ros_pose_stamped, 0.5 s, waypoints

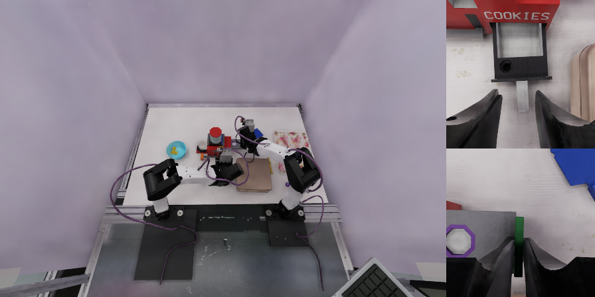R 391 -126 87, 75 -4 -67, -2 -100 3, 8. L 245 1 63, 83 -1 -56, -1 -100 1, 38. Camera -164 14 945, 51 -1 -86, 0 -100 1
right_pose: {position: {x: 0.3907, y: -0.1259, z: 0.0873}, orientation: {x: 0.912, y: -0.005, z: 0.409, w: 0.018}}
right_gripper: {position: 0.0084}
left_pose: {position: {x: 0.2448, y: 0.0013, z: 0.0633}, orientation: {x: 0.884, y: -0.003, z: 0.467, w: 0.005}}
left_gripper: {position: 0.0376}

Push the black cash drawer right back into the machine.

right_pose: {position: {x: 0.3955, y: -0.1202, z: 0.0881}, orientation: {x: 0.907, y: -0.013, z: 0.420, w: 0.010}}
right_gripper: {position: 0.0000}
left_pose: {position: {x: 0.2413, y: -0.0022, z: 0.0590}, orientation: {x: 0.885, y: -0.013, z: 0.466, w: 0.004}}
left_gripper: {position: 0.0379}
